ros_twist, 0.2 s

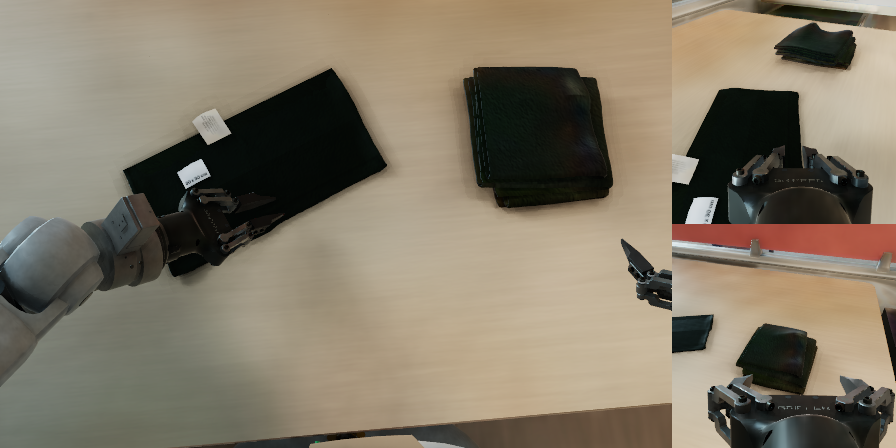R 298 -350 180, 79 19 -58, 24 -97 1, 102. L 395 70 37, 34 -75 -57, -91 -41 0, 22. Camera 91 17 1017, 27 -2 -96, -9 -100 0

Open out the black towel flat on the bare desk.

right_twist: {linear: {x: 0.000, y: 0.000, z: 0.000}, angular: {x: 0.00, y: 0.00, z: 0.00}}
right_gripper: {position: 0.102}
left_twist: {linear: {x: -0.002, y: -0.001, z: -0.034}, angular: {x: 0.00, y: 0.00, z: 0.00}}
left_gripper: {position: 0.022}
